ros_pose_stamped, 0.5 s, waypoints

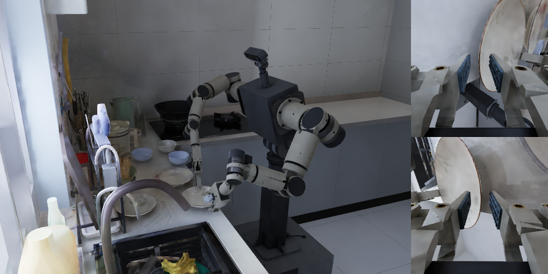R 543 139 42, 18 68 -71, -18 -68 -71, 26. L 567 323 41, 0 -71 -71, 0 -71 71, 26. Base. Camera 1093 1552 832, -36 -87 -34, -92 38 0
right_pose: {position: {x: 0.5430, y: 0.1389, z: 0.0416}, orientation: {x: -0.916, y: 0.119, z: -0.052, w: 0.380}}
right_gripper: {position: 0.0262}
left_pose: {position: {x: 0.5670, y: 0.3231, z: 0.0407}, orientation: {x: 0.923, y: -0.001, z: 0.000, w: 0.384}}
left_gripper: {position: 0.0259}
base: {forward: 0.0000, left: 0.0000, turn_left: 0.000}

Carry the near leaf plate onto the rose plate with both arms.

right_pose: {position: {x: 0.5444, y: 0.1425, z: 0.0379}, orientation: {x: -0.917, y: 0.122, z: -0.050, w: 0.378}}
right_gripper: {position: 0.0249}
left_pose: {position: {x: 0.5665, y: 0.3195, z: 0.0369}, orientation: {x: 0.925, y: -0.002, z: -0.003, w: 0.380}}
left_gripper: {position: 0.0254}
base: {forward: -0.0004, left: -0.0002, turn_left: 0.000}
